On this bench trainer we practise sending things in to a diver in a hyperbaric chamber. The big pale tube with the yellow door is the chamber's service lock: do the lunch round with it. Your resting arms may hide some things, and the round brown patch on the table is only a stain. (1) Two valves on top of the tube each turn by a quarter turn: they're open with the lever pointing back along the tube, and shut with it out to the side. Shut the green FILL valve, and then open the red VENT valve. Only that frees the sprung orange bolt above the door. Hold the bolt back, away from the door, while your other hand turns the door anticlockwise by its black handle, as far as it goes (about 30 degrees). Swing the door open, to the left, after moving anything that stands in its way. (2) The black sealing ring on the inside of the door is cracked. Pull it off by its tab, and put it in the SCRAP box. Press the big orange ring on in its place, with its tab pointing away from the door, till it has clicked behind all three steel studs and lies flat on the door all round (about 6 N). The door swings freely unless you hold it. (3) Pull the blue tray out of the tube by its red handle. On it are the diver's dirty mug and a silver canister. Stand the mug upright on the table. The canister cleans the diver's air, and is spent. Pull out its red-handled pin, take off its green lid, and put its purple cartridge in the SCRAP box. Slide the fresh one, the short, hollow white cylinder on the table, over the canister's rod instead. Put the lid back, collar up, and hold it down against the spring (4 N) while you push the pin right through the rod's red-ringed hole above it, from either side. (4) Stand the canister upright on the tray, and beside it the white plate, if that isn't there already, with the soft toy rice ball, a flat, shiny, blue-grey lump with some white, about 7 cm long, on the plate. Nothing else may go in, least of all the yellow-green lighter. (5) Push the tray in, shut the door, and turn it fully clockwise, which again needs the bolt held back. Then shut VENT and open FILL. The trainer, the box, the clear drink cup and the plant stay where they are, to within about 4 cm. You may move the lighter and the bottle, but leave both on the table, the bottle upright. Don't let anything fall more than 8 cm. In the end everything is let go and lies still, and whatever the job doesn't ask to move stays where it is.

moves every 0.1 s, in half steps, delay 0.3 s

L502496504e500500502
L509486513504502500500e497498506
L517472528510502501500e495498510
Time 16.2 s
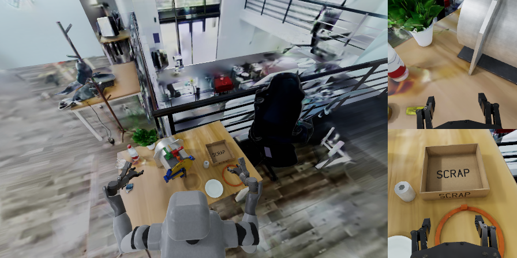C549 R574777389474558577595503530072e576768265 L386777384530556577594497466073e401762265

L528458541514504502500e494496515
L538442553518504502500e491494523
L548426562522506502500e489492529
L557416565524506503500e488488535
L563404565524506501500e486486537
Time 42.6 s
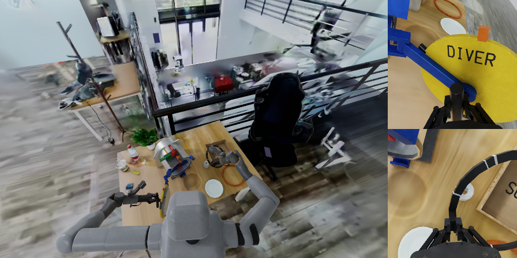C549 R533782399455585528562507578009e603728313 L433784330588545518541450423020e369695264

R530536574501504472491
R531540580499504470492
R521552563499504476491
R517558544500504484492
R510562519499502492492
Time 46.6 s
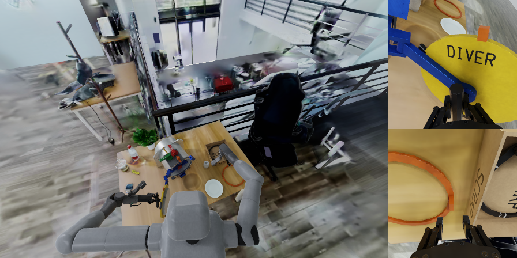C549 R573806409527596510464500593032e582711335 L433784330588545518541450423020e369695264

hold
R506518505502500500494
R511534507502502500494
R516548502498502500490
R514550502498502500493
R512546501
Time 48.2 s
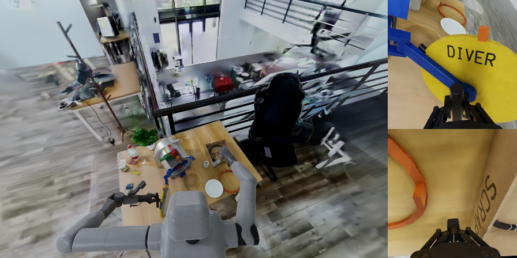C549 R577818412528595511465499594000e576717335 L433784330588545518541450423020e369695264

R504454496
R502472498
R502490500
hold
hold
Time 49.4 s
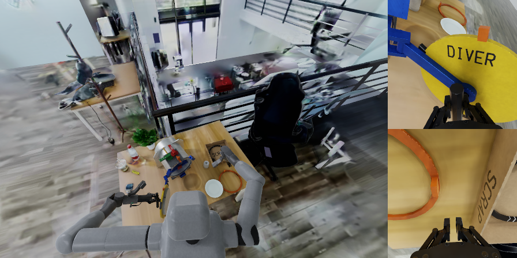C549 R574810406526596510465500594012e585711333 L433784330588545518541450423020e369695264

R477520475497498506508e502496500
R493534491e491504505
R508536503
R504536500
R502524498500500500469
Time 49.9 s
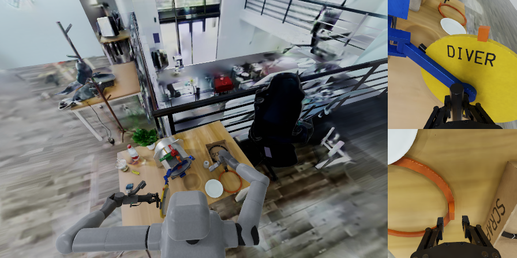C549 R566813397519598508464500593031e589710331 L433784330588545518541450423020e369695264

R500510498500500500469
R498502498500500500481
R498502498500500500492
R498502500500500500492
R500502500500500500492
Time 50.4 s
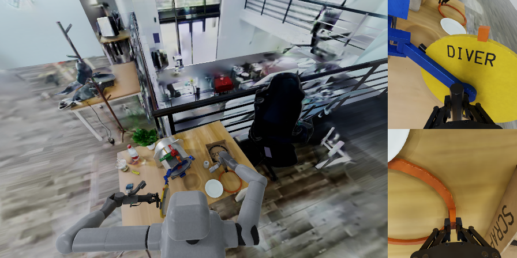C549 R567818398520598508464500593009e587713332 L433784330588545518541450423020e369695264

R515500508
R530500517
R536488520
R534476520
R524454517
R519438514
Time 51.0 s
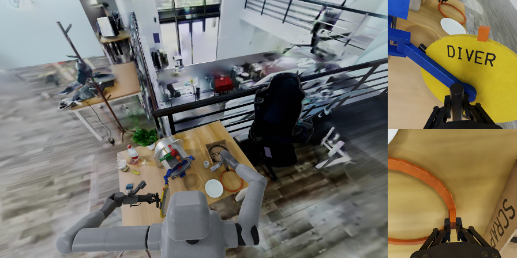C549 R571818399519598508463500593009e587712332 L433784330588545518541450423020e369695264

R505458509
R499484506
hold
hold
hold
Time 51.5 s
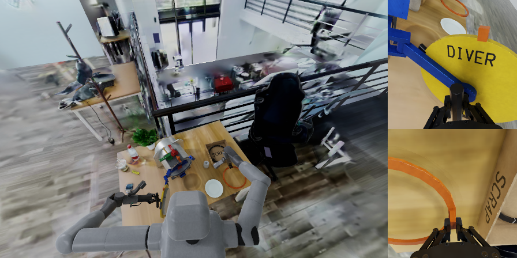C549 R576808402520598508464500593009e590708331 L433784330588545518541450423020e369695264

R477490487497506510492
R454480475492510517492
R445474474492512521492
R441474471493512523492
R441474469492512521492
R441476467492512521492e511486495
R439478469492512521492
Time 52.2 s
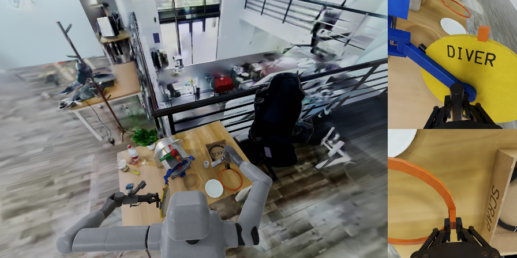C549 R566805397508600502470501596009e592707330 L433784330588545518541450423020e369695264

R447480470492512519491
R441482469492512521492
R441484467491510523492
R439486465491510523492
R439488465492512521492e511498491
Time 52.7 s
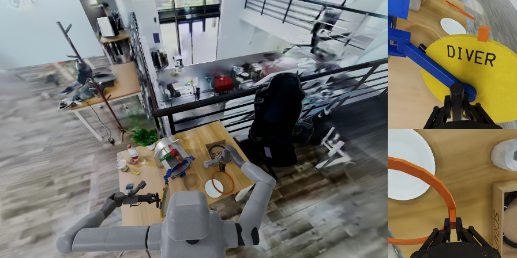C549 R551799389488599494481504598009e595705328 L433784330588545518541450423020e369695264

R438490463489510523491e509500493
R441490465490510521491
R439492465492512521491
R436492463489510523491
R438494463489510523491
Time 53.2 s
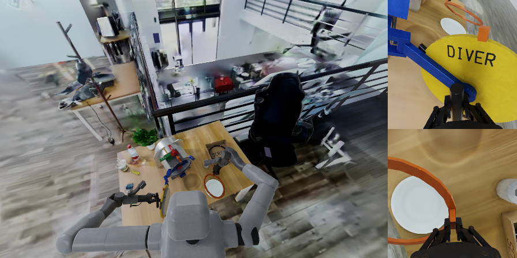C549 R535795380467594488490510599009e598706326 L433784330588545518541450423020e369695264

R439498467490510521491
R439500465490510521491
R439500465490510521491
R440500463489510523491
R437502465489510523491
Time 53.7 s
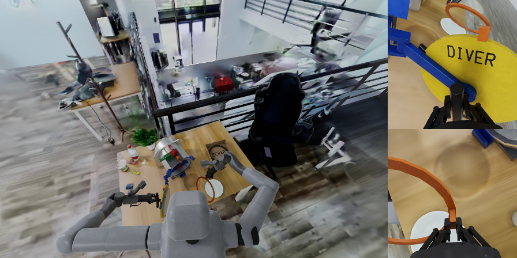C549 R518793371448584484497517599009e600711323 L433784330588545518541450423020e369695264

R435504465489510523491
R433504464489510523491
R434506463487510523491e496552483
R434508463487510525491e492556481
R432510462487512525491
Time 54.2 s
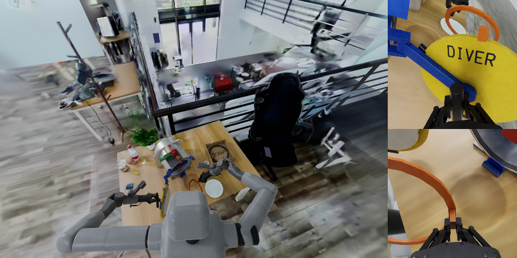C549 R503793364430570483502525597009e601719320 L433784330588545518541450423020e369695264

R433512464489512523491
R433510466489510523491
R435512467487510525491
R437514469487510525491
R437518469487512523491
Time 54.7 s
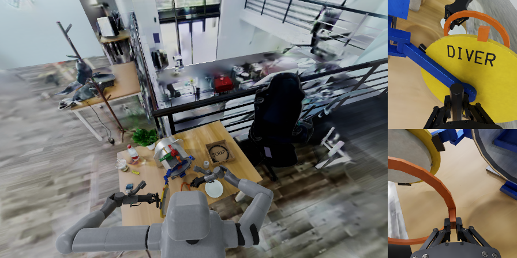C549 R486794356416552486506535593009e598730317 L433784330588545518541450423020e369695264

R435520471489512523491e467564470
R435520471489512525491e462568466
R439520473487514525491
R440522475487512523491
R466514484493506513491
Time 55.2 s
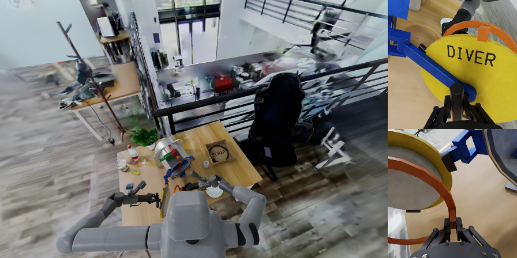C549 R470798349405531491506544589009e592743313 L433784330588545518541450423020e369695264

R489506493
hold
hold
hold
hold
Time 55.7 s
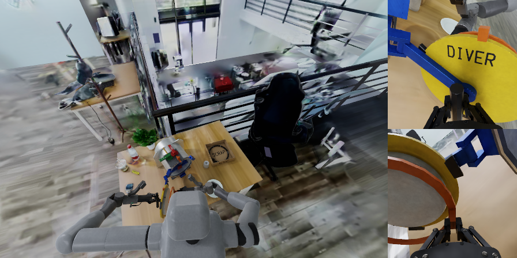C549 R461801345402519495505550586009e585752308 L433784330588545518541450423020e369695264

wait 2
R503494492499514492491
R508486485498528484491
R498484478499518488491
R484488484500506496491
R476496497
R472498497
R482502500
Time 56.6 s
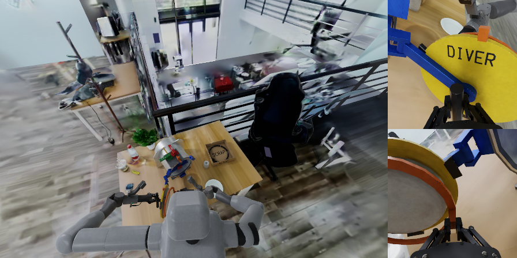C549 R460799344404526508521550584009e590751304 L433784330588545518541450423020e369695264

R494502499
R499504506
R498508514
R498510520
R500510522
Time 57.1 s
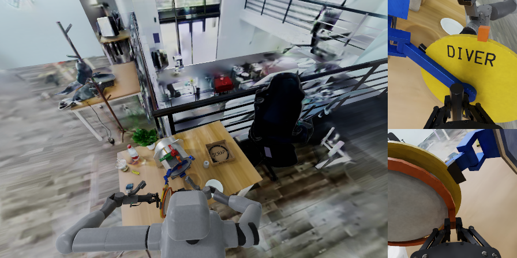C549 R456799343404526509521550584009e588752305 L433784330588545518541450423020e369695264

R500508516
R503506512
R496506514500498500491
R490506515500494502491
R486506515502494502491
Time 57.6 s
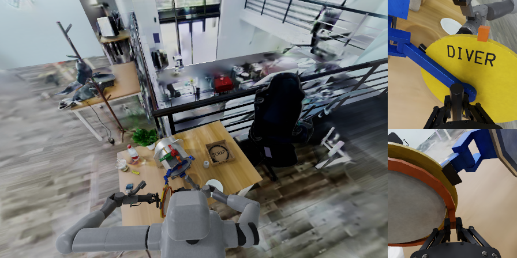C549 R455800345404525507520550584009e585753306 L433784330588545518541450423020e369695264

R487506513502494502491
R489504511502494502491
R489504509502494502491e479508504
R489502507502496502491e480508502
R487502505500496502491
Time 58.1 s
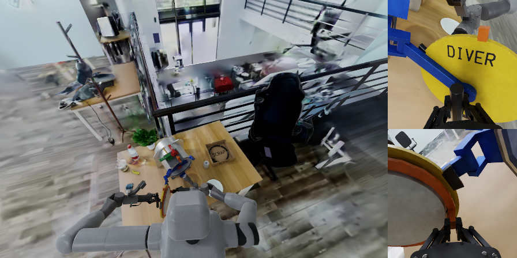C549 R452800346402522501512551585009e581754309 L433784330588545518541450423020e369695264

R494502503
R496502504
R495502506
R495502506
R496502504
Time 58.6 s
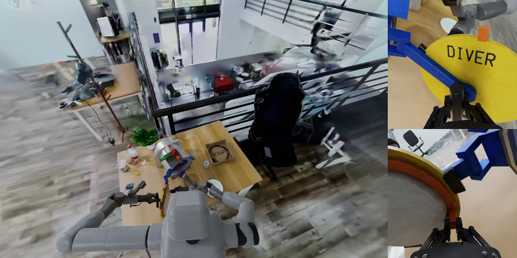C549 R450800346402520497507551585009e577755310 L433784330588545518541450423020e369695264

R496502504
R495502506
R495502506
R496502504
R496502504
R495502506
R495502506
R496502504
R496502504
R495502506
R500502504
R502502504
R502502504502502498524
R502502504502502498524
R502502502500500500518
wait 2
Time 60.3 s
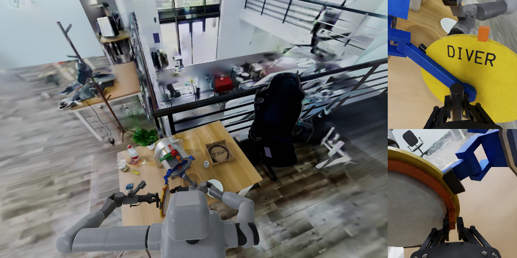C549 R450800347402520497508551586021e577754310 L433784330588545518541450423020e369695264

hold
hold
R528494501 L500500500500500500525
R556488502 L500500500500500500525
R566488521507510495505 L500498500500500500520
R557486534511518491505 L500498500500500500505
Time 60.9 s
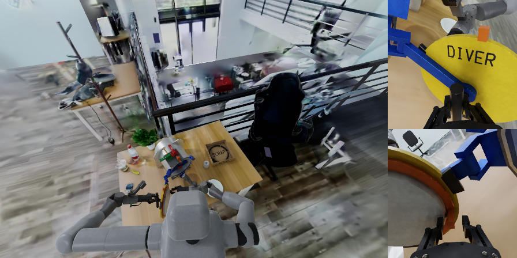C549 R451800347402520497507551586031e578754309 L433784330588545518541450423021e369694264

R537484544515522490510 L477486493
R526486553517526488508 L451474489
R520484555517528488512e519504478 L448460498504500502500
R520486555517530488508e513508477 L463448508508500503500
R518486554517530488511 L490440521512502501506
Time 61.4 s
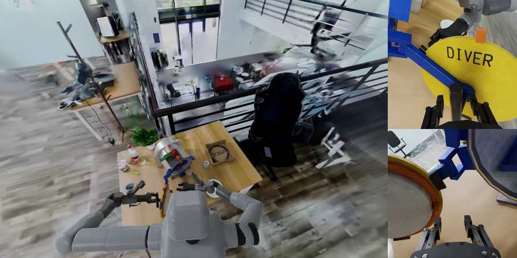C549 R463797356404526513523542588040e589750306 L431781330588544518541450423044e369693263

R520488553517528488508 L509440527512504501506
R520486553519528488508 L521440530512506501509
R520488555519528488500 L521440532512508501506
R516486554517528488500 L525444533512510501509
R516486554517528488500 L529448533510510503506
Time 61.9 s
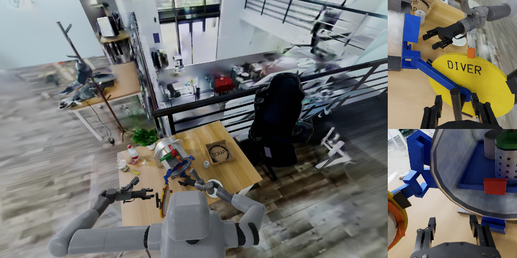C549 R469793371415532543550523583056e591751303 L426768335587544521541457419050e371685262

R515484548517526490500 L535456532510512503509
R513488544515524490500e475520493 L539460532510514503507
R506494523507514493500e483516492 L547470531510516505510
R501500506 L553476532511516505506
L557480530513512506505
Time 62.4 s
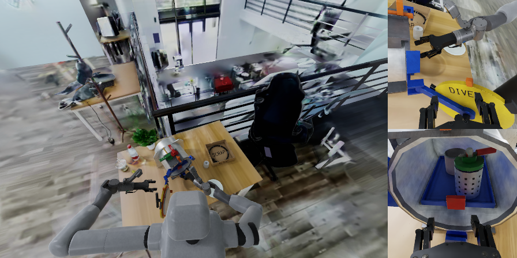C549 R474790386433531568572503570059e588753303 L433756343588545517535465413063e370688262

L559486527513512507500
L562492525515510510500
L567490528517508510500
L568494524519508512500
L572494524521506512500
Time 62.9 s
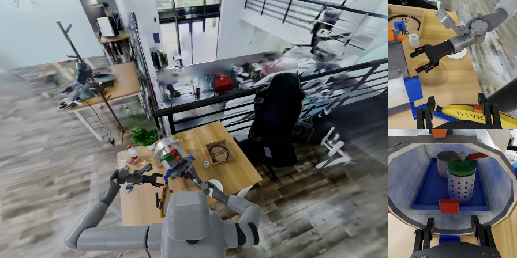C549 R474789388437531571575500567059e586755302 L446753351585550512527477407072e369705267

L568498522521504512500
L564498519519504512500
L537498508509504507500
L516496498e499496508
Le496488500
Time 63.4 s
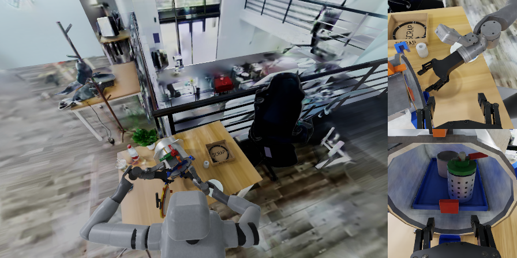C549 R474789388437531571575500566059e586755302 L462753358579558519526496403072e372720275

L496502498
L498502498
hold
hold
R487506513
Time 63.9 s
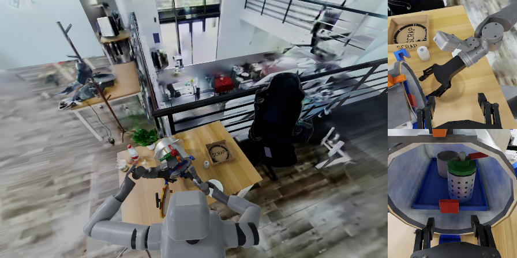C549 R474789388437531571575500566059e586755302 L465752359578559519524499403072e373721278

R473512527
R464514538
R463514540
R470512533
R479508524
R489504513502498500460
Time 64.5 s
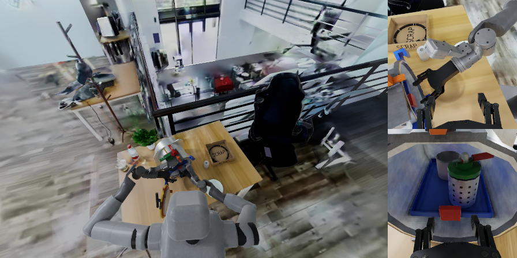C549 R469792393437531571575501566059e580756305 L465752359578559519524499403072e373721278

R495500506502498500460
R500500502500500500460
R504500504500500498460
R504500504500500498460
R504500504500500500460
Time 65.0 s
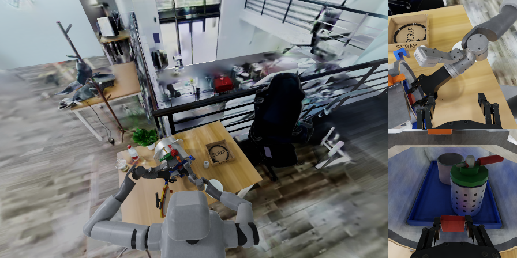C549 R465793396436531570574501567040e575757308 L465753359578559519524499403072e372721278

R513500489
R525500477
R542500450498496496490
R556502432497492494490
R561502422495490493490e576488446
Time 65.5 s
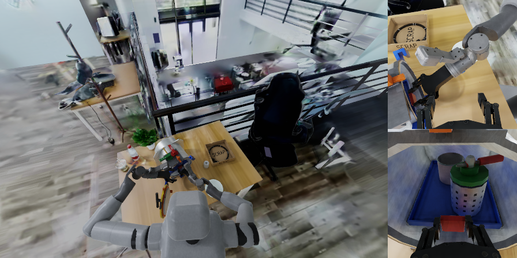C549 R466793395436531570574501567040e577756307 L465753359578559519524499403072e372721278

R563502420495490493490e573484442
R563502420495490493490
R563502420495490491490
R561502420495490491490
R561504418495488491490
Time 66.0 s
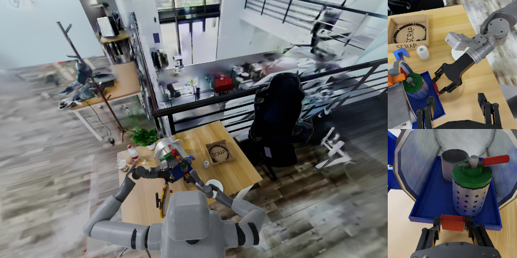C549 R479793377432537564569501573041e593753296 L465753359578559519524499403072e372721278

R561504418493488493490
R563504418493490493490e558444446
R552504433495492493490e543454452
R535506441496494496467
R514504447496494500486
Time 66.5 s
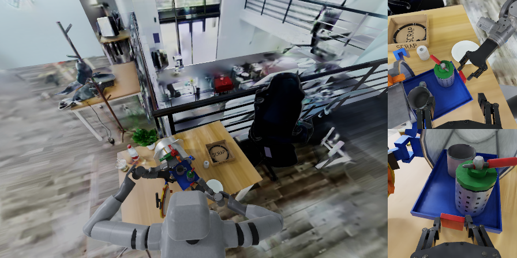C549 R494793357429544555562500579036e610741286 L465753359578559519524499403072e372721278

R507504458496496502500
R500500500
R500500500
hold
R504500498
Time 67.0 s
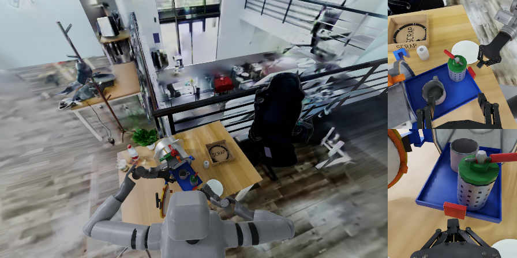C549 R501794347429547552559500581000e617733279 L465753359578559519524499403072e372721278

hold
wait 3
R498500502502506502518
R495500506504514504518
R490500503504516504533
R490500503504514504521
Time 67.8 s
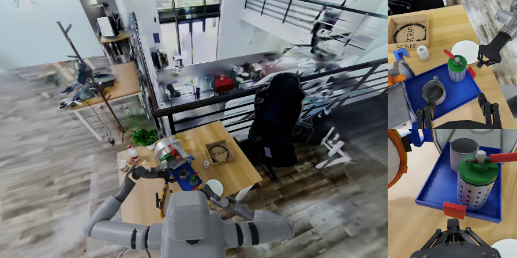C549 R501793347429546553560500580002e616734279 L465753359578559519524499403072e372721278

R490500503503514506530
R491502505501516506520
R494504501500508502512
hold
R495504506
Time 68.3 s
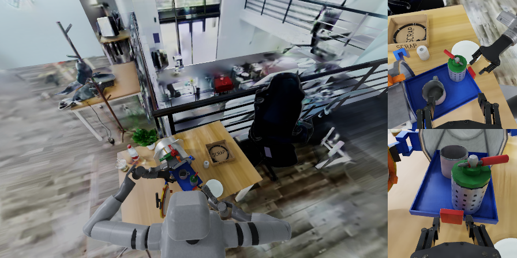C549 R500793349435541564570500571047e614739277 L465753359578559519524499403072e372721278

R491508511
R486508515
R486508515
R491504509500500500460
R497502506500500500460
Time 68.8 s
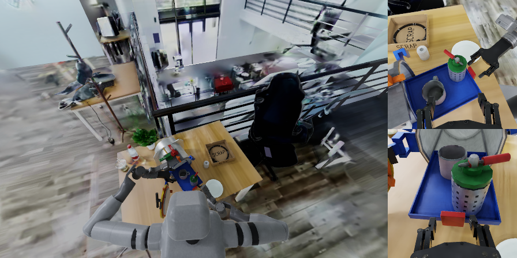C549 R498794350437541566572500570054e612741277 L465753359578559519524499403072e372721278

R500500502500500500460
R498500502500500500460
R498500502500500500460
R498500502500500500460
R505500490
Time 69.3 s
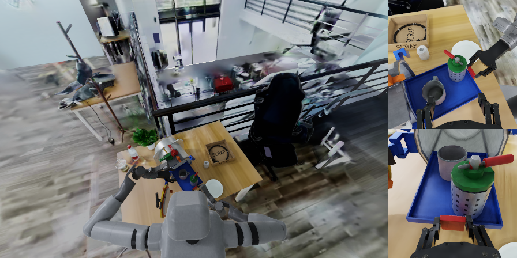C549 R497795352437541566572500569041e611743278 L465753359578559519524499403072e372721278

R512500481
R517500474
R519500474
R512500483
R503500494
hold
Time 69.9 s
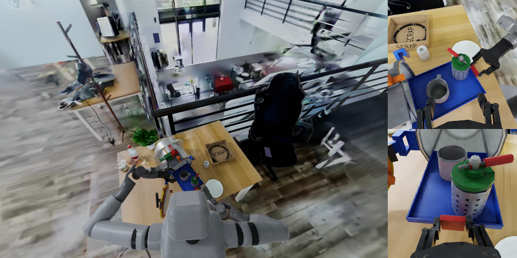C549 R499795348437541566572500569041e612741277 L465753359578559519524499403072e372721278

hold
L519506496496486500481
L537512492490472499481
R500500500500500500515 L540532488487478509470
R500500500500500500515 L537544496488486517480
